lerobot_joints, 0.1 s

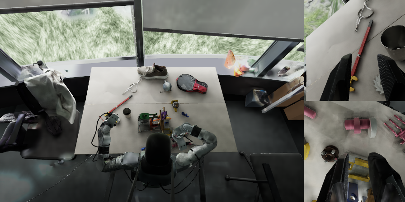R joints -94 -73 85 -27 -13 -53 68, 173 -126 100, -5 -1 -100, -46 89 1, 24. L joints 4 55 32 -21 -18 32 -36, 303 300 154, 89 -14 -43, -35 -81 -47, 31. Camera -92 37 1154, 46 1 -89, 7 -100 2
{"right_j1.pos": -93.7, "right_j2.pos": -72.6, "right_j3.pos": 85.0, "right_j4.pos": -27.5, "right_j5.pos": -13.2, "right_j6.pos": -52.9, "right_j7.pos": 68.3, "right_grip.pos": 29, "left_j1.pos": 4.4, "left_j2.pos": 55.0, "left_j3.pos": 32.4, "left_j4.pos": -21.5, "left_j5.pos": -17.9, "left_j6.pos": 32.4, "left_j7.pos": -36.3, "left_grip.pos": 38}

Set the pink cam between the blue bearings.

{"right_j1.pos": -90.8, "right_j2.pos": -71.9, "right_j3.pos": 85.9, "right_j4.pos": -29.7, "right_j5.pos": -16.7, "right_j6.pos": -51.6, "right_j7.pos": 67.6, "right_grip.pos": 29, "left_j1.pos": 4.4, "left_j2.pos": 55.0, "left_j3.pos": 32.4, "left_j4.pos": -21.5, "left_j5.pos": -17.9, "left_j6.pos": 32.4, "left_j7.pos": -36.3, "left_grip.pos": 39}
